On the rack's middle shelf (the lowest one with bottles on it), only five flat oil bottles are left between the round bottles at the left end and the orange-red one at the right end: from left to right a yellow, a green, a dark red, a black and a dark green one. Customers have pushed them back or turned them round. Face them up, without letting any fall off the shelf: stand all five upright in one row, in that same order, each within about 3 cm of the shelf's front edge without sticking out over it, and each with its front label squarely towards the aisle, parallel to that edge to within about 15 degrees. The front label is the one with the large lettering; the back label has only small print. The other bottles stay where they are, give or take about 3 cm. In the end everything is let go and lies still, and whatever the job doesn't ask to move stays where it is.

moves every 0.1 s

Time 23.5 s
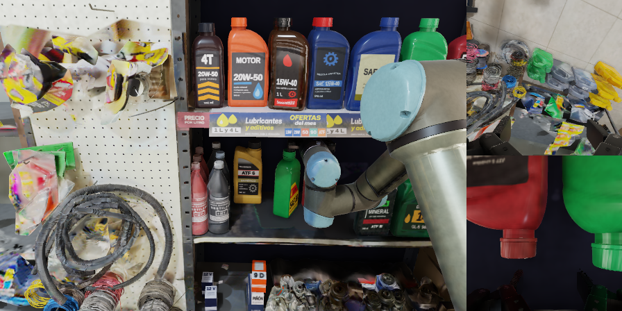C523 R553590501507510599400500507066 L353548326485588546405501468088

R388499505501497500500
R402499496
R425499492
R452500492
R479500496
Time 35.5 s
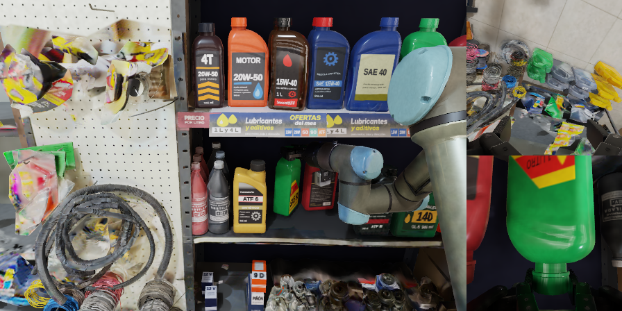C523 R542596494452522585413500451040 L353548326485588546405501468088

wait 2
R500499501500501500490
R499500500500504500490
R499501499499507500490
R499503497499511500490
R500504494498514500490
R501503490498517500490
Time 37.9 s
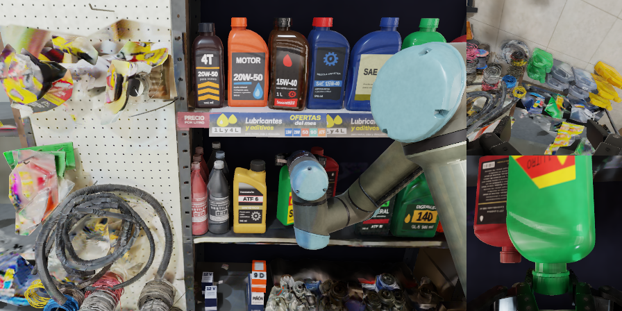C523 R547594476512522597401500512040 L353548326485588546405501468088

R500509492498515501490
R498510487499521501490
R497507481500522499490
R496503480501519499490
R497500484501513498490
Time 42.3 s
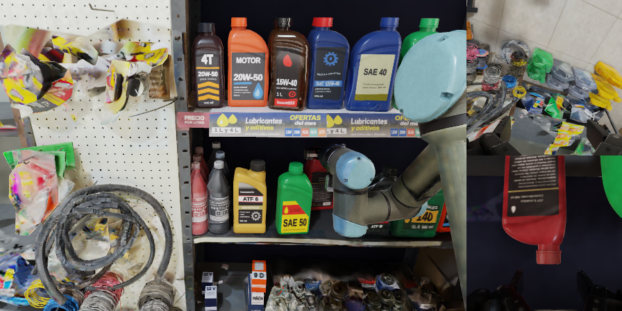C523 R567594485502523597400500502066 L353548326485588546405501468088

hold
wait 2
R500507517
R501518547
R502522559
R502516539
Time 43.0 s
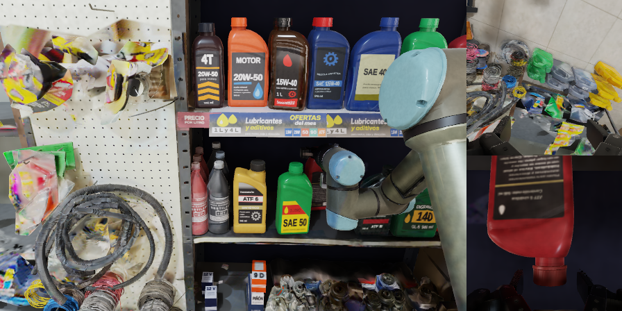C523 R567599500502523597400500502066 L353548326485588546405501468088

R501506512
hold
hold
hold
R500500500500500499460
R500500500500500499460
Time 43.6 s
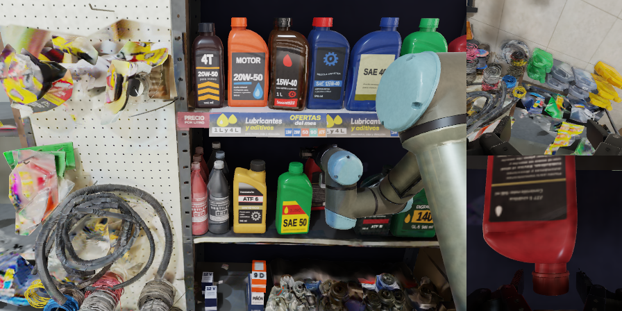C523 R568600501502523597400500502056 L353548326485588546405501468088

R500500500500500500460
R500499500500500500460
R500498500500500500460
R500497500500500500460
R500494500500500500460
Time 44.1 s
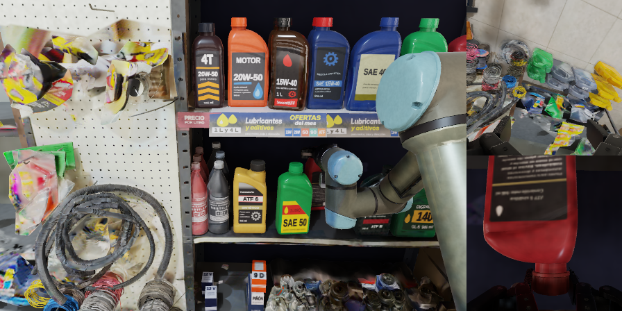C523 R568600501502524597400500502041 L353548326485588546405501468088

R500490500
R500490499
R500492499
R500495500
R500496500
R500496500
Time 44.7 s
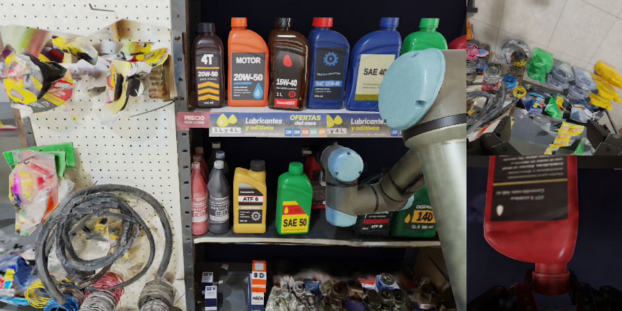C523 R568598501502524597400500502041 L353548326485588546405501468088

R500496500
R500497500
hold
hold
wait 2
R501499494500495500490
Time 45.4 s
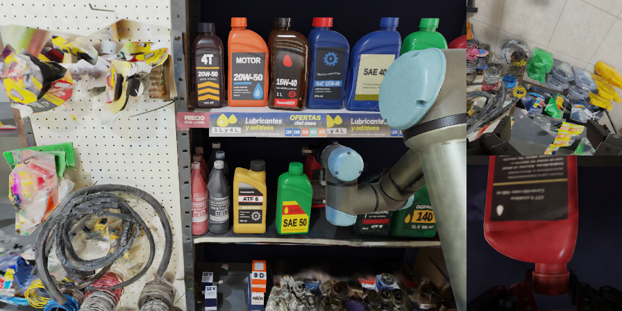C523 R567597501501523597400500501041 L353548326485588546405501468088

R502499488500491500490
R503499483500487500490
R502499487500490500490
R503500487500489500490
R503501486500489500490
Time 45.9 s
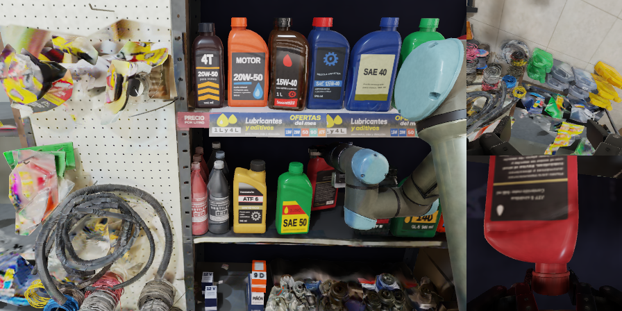C523 R569596495485523596401500484041 L353548326485588546405501468088

R504502483499487500490
R502500487499490500490
R502500487500490500490
R502501487500489500490
R504502483500487500490
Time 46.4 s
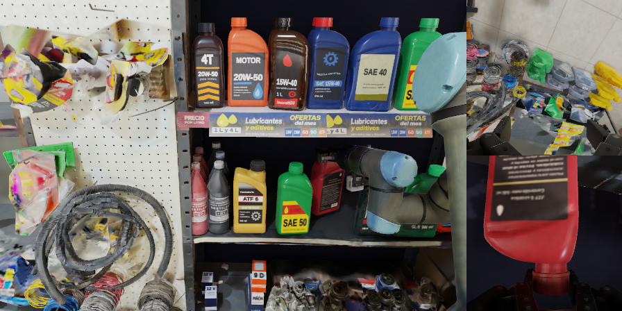C523 R570596489468523592406500467041 L353548326485588546405501468088

R503501488499490500490
R502502487499490500490
R502501487500489500490
R503502483500486500490
R502501487500490500490
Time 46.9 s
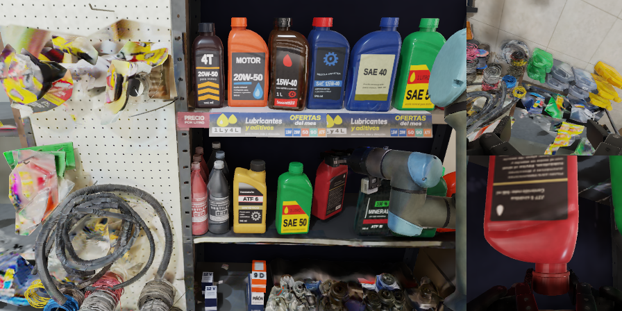C523 R571596482452523585413501450041 L353548326485588546405501468088

R502502487499490500490
R502502487499490500490
R503503485499488500490
R501502487500490501490
R502502488499491501490
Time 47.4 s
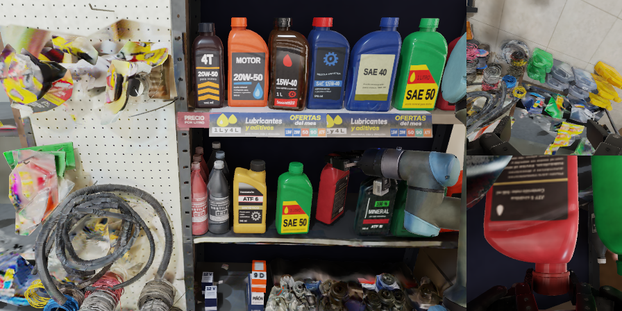C523 R572596477439523576422500437041 L353548326485588546405501468088

R502502489499491500490
R502503489499492500490
R501502491500493500490
R501502492499494501490
R501502493499494500490
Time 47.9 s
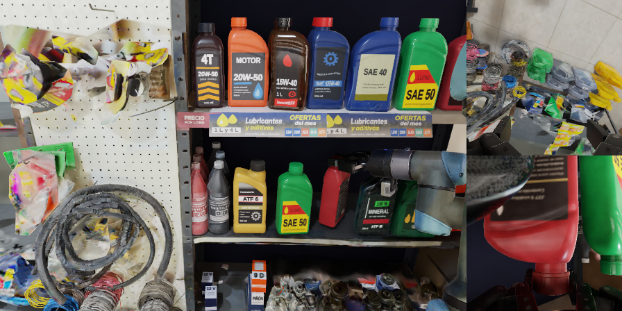C523 R573597473431523568430500429041 L353548326485588546405501468088

R501502493499495500490
R501502494500495500490
R501502494500496501490
R501501494500496501490
R501502495499497500490
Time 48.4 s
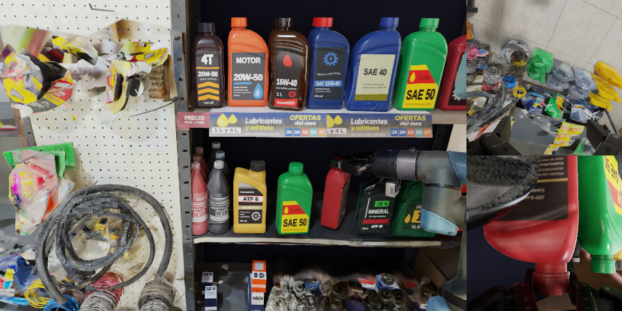C523 R573597470426523563435501424041 L353548326485588546405501468088

R501502496499497500490
R500501496499497500490
R500502496499497501490
R500502496499497501490
R501501496
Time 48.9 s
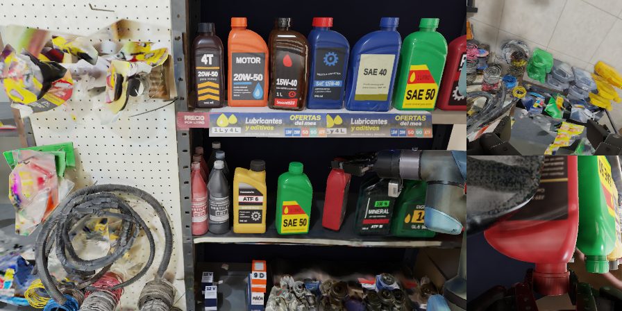C523 R574597469423523560438500421041 L353548326485588546405501468088

R501502496499497500490
R500501496
R500501496500497500490
R500501496
R501501496500497501490
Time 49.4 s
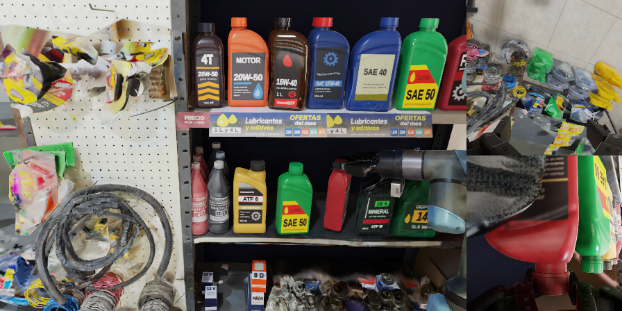C523 R574597468421523557441501419041 L353548326485588546405501468088

R500501496499497501490
R500501496499497501490
R500501498
hold
hold
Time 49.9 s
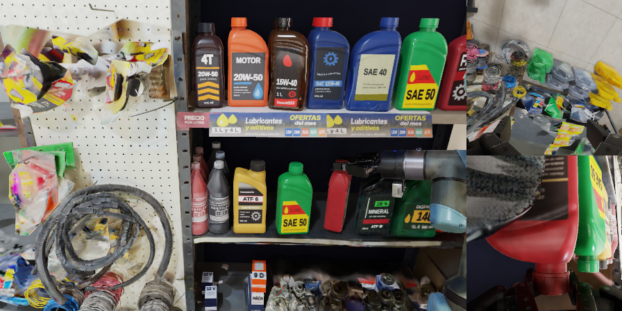C523 R574597467420523555443500418041 L353548326485588546405501468088

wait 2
R499503499
R497507499
R496509499
R497507500
R499503500
hold
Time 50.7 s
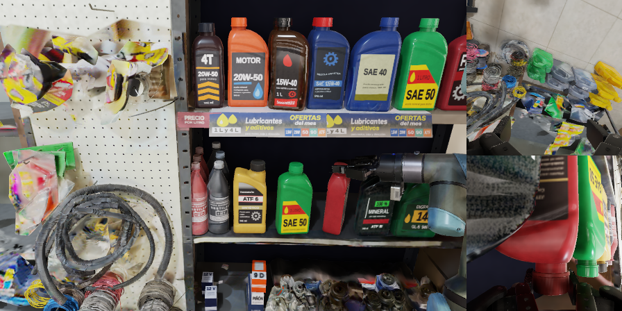C523 R573599467420523555443499418041 L353548326485588546405501468088

hold
hold
R499500500500500500525
R499500500500500500525
R500500500500508499525
R502501500500516499518
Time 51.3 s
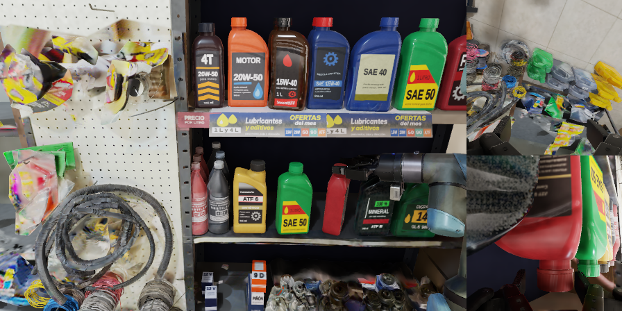C523 R573599467423523559439500421064 L353548326485588546405501468088

R503502500499522499505
R503502501499522500500
R503502501498523500500
R503500500499523500500
R503501499499522500500
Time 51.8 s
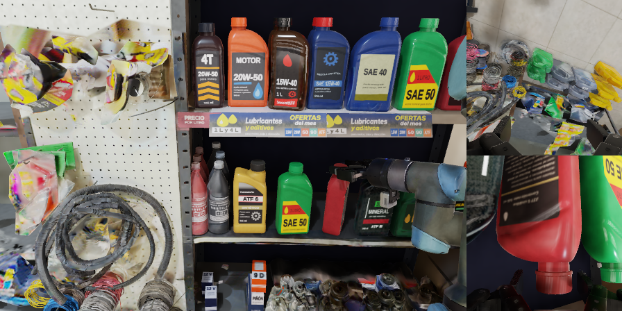C523 R575600467449525582415500447066 L353548326485588546405501468088

R503500499499522500500
R503500500499522500500
R503500500499522500500
R503500500499522500500
R503500499499522500500
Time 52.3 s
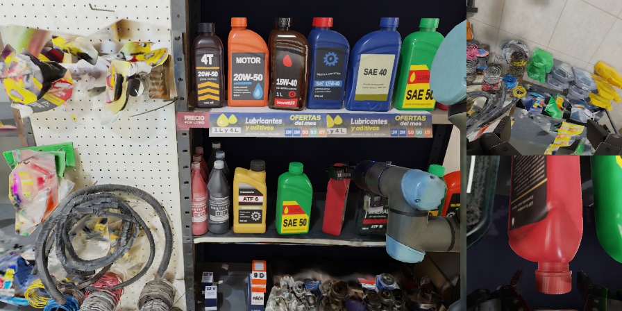C523 R576600467480526594402500479066 L353548326485588546405501468088

R503500499499522500500
R503500499499522500500
R503501499499522500500
R503501499499522500500
R504501499499522500500
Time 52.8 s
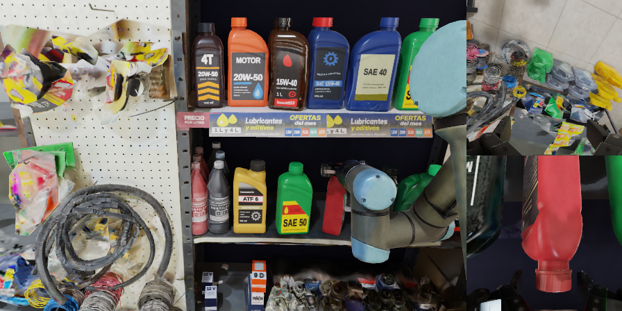C523 R578599467513528595401500514066 L353548326485588546405501468088

R503501499498522500500
R503501499499523501500
R503501499499522501500
R503501498499522501500
R503501498499522500500
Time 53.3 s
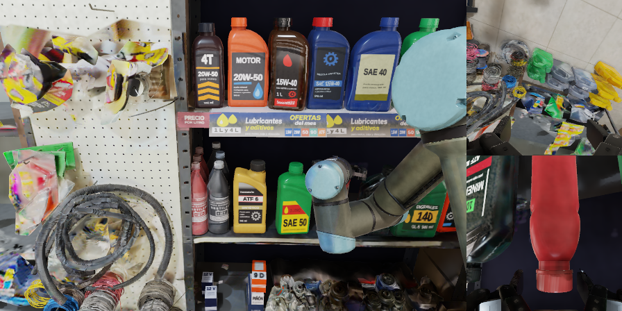C523 R579600466545530584412500547066 L353548326485588546405501468088

R503501498499523500500
R503501498499522500500
R503501498499522501500
R503501498500522501500
R503499498500523501500
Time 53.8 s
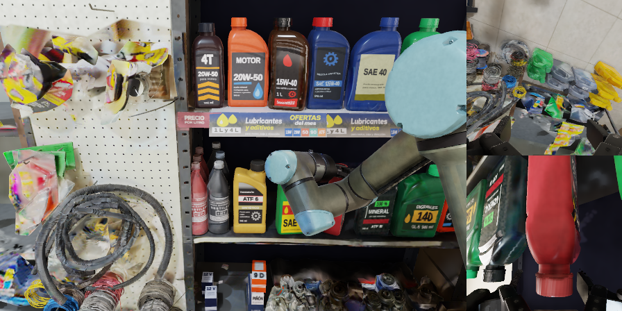C523 R581601466571531563434501575066 L353548326485588546405501468088

R502498497500522501500
R501497498501514501500
R501498499501506500500
hold
hold
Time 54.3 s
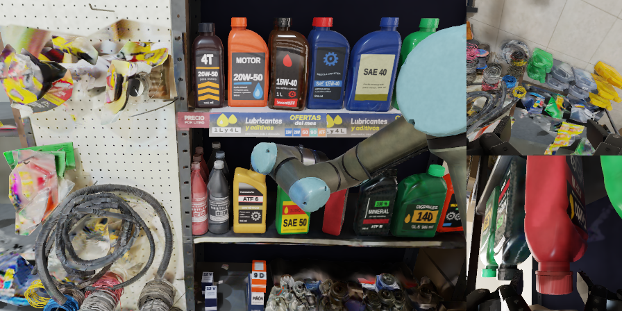C523 R581600465580532551446500584066 L353548326485588546405501468088

hold
hold
R498500500500500500460
R497500501500500500460
R496500501500500500460
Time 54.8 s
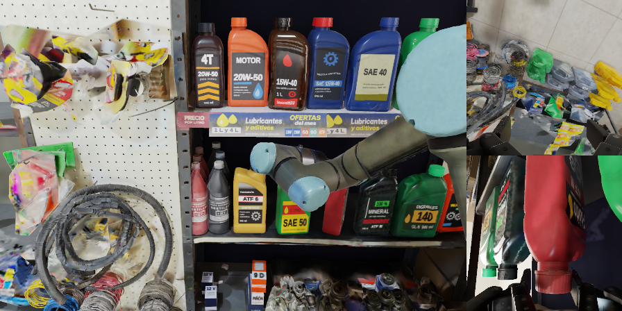C523 R581600465580532551446500584044 L353548326485588546405501468088

R498500501500500500460
R499500500500500500460
R499500500500500500460
R499499500500500500460
R499497500
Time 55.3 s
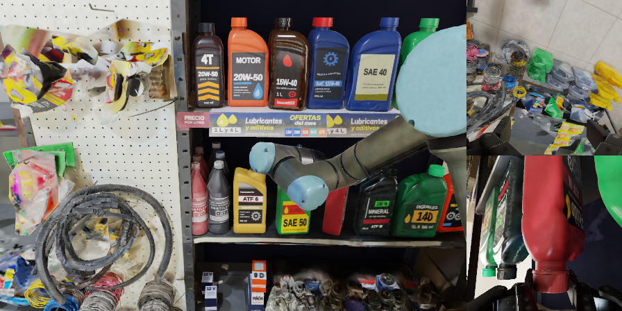C523 R580600465580532551446500584041 L353548326485588546405501468088

R500493500
R500490500
R500491501
R500494501
R500497500
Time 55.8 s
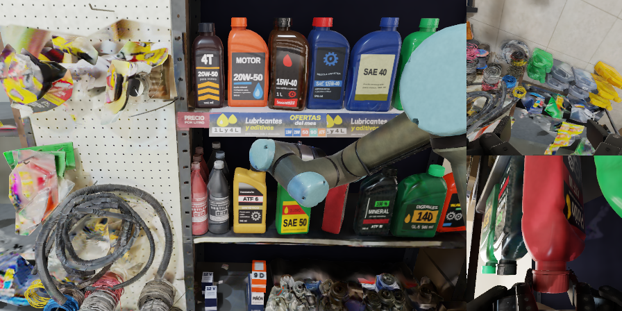C523 R580598465580532551446501584041 L353548326485588546405501468088

R500497500
R500497500
R500497500
R500498500
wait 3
R501498501500492500490
R501497501500484500490
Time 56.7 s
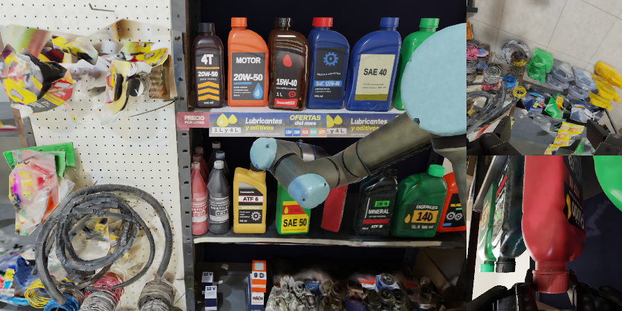C523 R580596465577532555442499581041 L353548326485588546405501468088

R502499500499478499490
R501501501499477499490
R501502501499478499490
R500503502499478500490
R500502501499478500490
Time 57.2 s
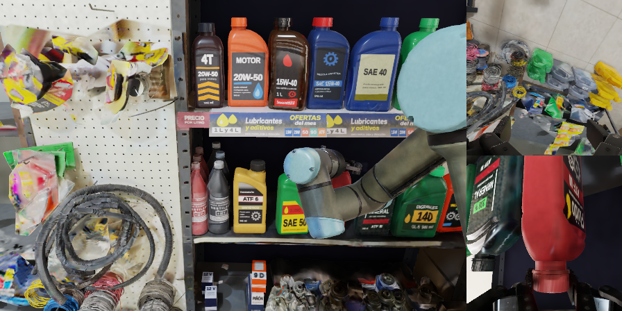C523 R580596466554532578418500557041 L353548326485588546405501468088

R499501502500478500490
R499501501500478500490
R498501502500478500490
R498501502500478500490
R497501502500478500490
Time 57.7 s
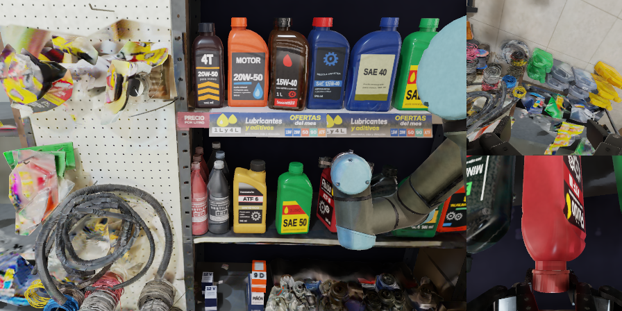C523 R579596467524532592403500525041 L353548326485588546405501468088

R497501501500478500490
R496500500500477500490
R496500500500478500490
R496501499500478500490
R496501499500478500490
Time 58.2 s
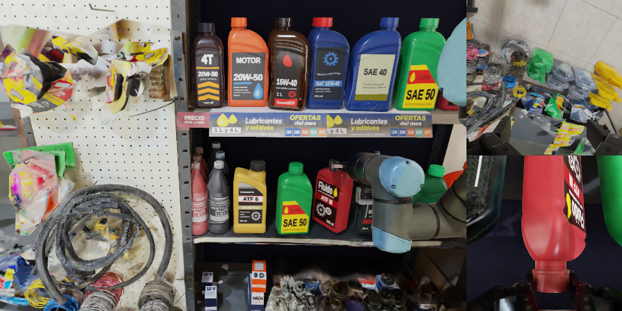C523 R578596467491532594400500490041 L353548326485588546405501468088

R496501498500477500490
R496500498500478500490
R496501498500478500490
R496502498500478500490
R496502498500477500490
